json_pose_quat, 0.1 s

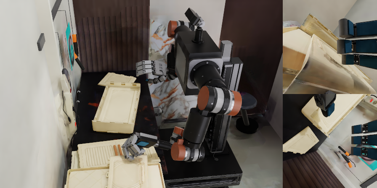R 284 -306 190, 72 -42 -55, -60 2 -80, 69, tips -100 -55 142, -119 -140 144, -91 -156 141, -64 -171 138. L 428 441 116, 19 90 -39, 49 26 83, 3, tips -99 70 132, -90 100 125, -50 91 95, -25 104 84. Camera 501 1559 1322, -9 -82 -56, -99 11 0
{"right": {"position": [0.284, -0.306, 0.190], "rotation": [0.176, -0.546, 0.691, -0.439], "gripper": 0.069, "thumb": [-0.100, -0.055, 0.142], "index": [-0.119, -0.140, 0.144], "middle": [-0.091, -0.156, 0.141], "ring": [-0.064, -0.171, 0.138]}, "left": {"position": [0.428, 0.441, 0.116], "rotation": [0.065, -0.266, -0.790, -0.549], "gripper": 0.003, "thumb": [-0.099, 0.070, 0.132], "index": [-0.090, 0.100, 0.125], "middle": [-0.050, 0.091, 0.095], "ring": [-0.025, 0.104, 0.084]}}

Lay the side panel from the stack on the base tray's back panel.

{"right": {"rotation": [0.176, -0.546, 0.691, -0.440], "gripper": 0.071, "thumb": [-0.099, -0.055, 0.142], "middle": [-0.091, -0.155, 0.141], "ring": [-0.063, -0.171, 0.138]}, "left": {"position": [0.428, 0.441, 0.117], "rotation": [0.065, -0.265, -0.790, -0.549], "gripper": 0.000, "thumb": [-0.099, 0.071, 0.132], "index": [-0.090, 0.100, 0.126], "middle": [-0.047, 0.085, 0.084], "ring": [-0.023, 0.100, 0.072]}}
